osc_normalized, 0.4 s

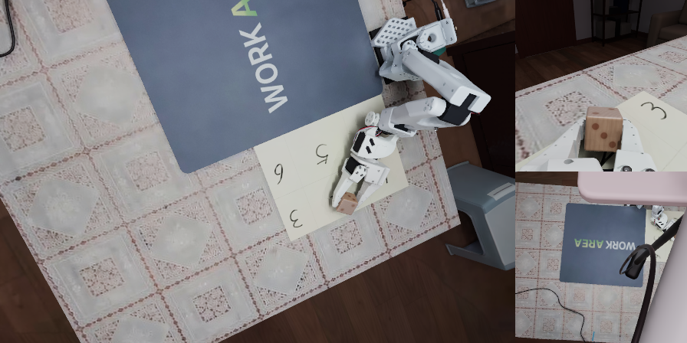R 184 212 33, 63 74 -26, 76 -65 1, 29. Camera 398 -40 622, -15 21 -97, -90 38 22

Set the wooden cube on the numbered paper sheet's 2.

[-0.006, 0.020, -0.060, 0.015, -0.008, 0.020, 0.68]
